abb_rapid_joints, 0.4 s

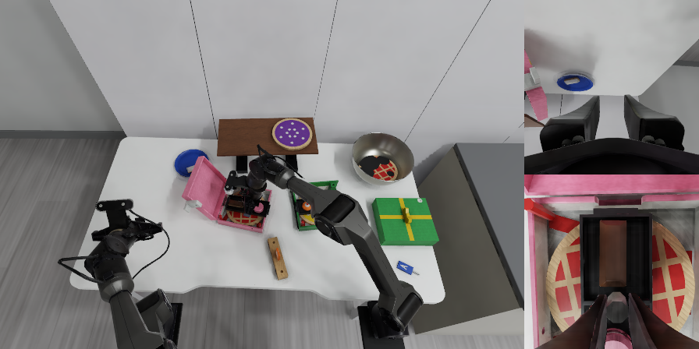R joints 42 141 -118 11 61 -37, 357 79 60, 4 27 -96, 97 -24 -2, 15. L joints 34 46 -26 -29 37 43, 219 374 209, 66 14 -74, -15 99 5, 25. Camera -131 37 982, 54 -1 -84, -1 -100 0
T_ROB_R: MoveAbsJ [42.0,140.5,-117.7,11.1,61.0,-36.5], vmax, fine, tool0;
T_ROB_R: g_MoveTo 14.6;
T_ROB_L: MoveAbsJ [34.4,45.7,-25.7,-29.0,36.8,43.0], vmax, fine, tool0;
T_ROB_L: g_MoveTo 24.9;

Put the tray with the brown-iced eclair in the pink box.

T_ROB_R: MoveAbsJ [42.2,139.9,-118.1,11.3,59.5,-36.6], vmax, fine, tool0;
T_ROB_R: g_MoveTo 0.0;
T_ROB_L: g_MoveTo 25.3;
